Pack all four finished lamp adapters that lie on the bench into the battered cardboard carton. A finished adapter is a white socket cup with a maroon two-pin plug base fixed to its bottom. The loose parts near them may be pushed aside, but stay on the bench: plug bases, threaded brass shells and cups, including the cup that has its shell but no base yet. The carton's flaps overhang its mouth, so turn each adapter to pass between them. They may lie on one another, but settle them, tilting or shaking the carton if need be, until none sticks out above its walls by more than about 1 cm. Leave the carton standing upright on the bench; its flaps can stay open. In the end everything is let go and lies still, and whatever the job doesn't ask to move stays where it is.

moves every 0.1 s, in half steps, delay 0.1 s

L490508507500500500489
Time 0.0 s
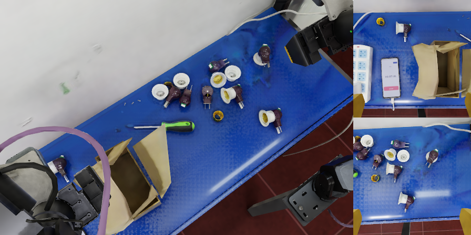C569 R567630344475589539584500554093 L450630266474588539582499558093

L481516518500500500489
L454540540497500500494
L431562561494500500500
L410590578493500502500
L401602585496500504500
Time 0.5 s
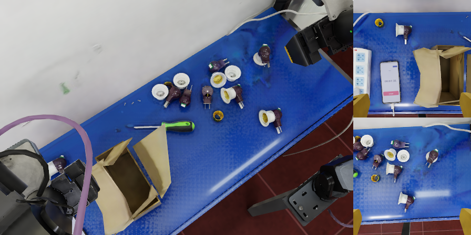C569 R567630344475589539584500554093 L444637271476590537582498558083

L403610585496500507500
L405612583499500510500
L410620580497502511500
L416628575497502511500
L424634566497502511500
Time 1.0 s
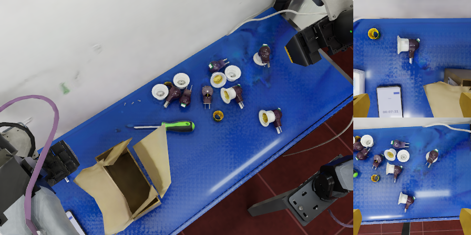C569 R567630344475589539584500554093 L428662286479593531581499558083

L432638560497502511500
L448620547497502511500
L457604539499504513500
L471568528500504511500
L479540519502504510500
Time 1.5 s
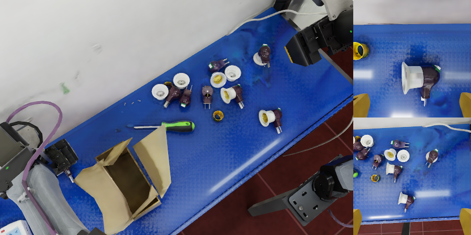C569 R567630344475589539584500554093 L419688293478593528581502558083

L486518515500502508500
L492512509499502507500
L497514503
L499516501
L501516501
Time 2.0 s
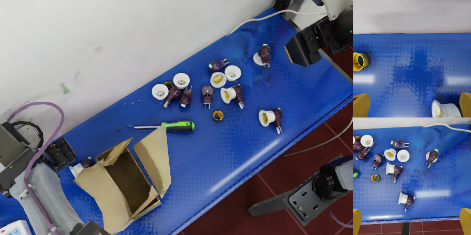C569 R567630344475589539584500554093 L417690296474592530581504558083

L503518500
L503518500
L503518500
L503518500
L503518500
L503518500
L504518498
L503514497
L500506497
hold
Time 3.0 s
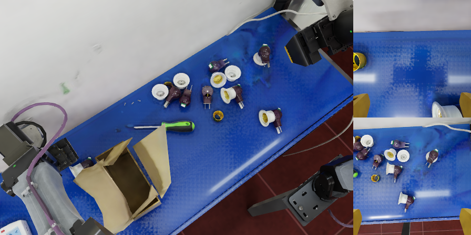C569 R567630344475589539584500554093 L417692296474592528581505558083

hold
L503500500500500497500
L506500500498500496500
L517500500494496489500
L528500499490494482500
L540496499484490474500
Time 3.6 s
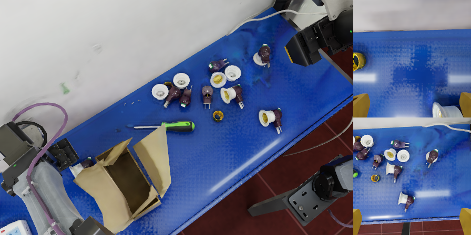C569 R567630344475589539584500554093 L418693296475593527582505557083

L545488496481486471500
L551488490478484468500
L559492481475482465500
L564498478471480464500
L567500475468478461500
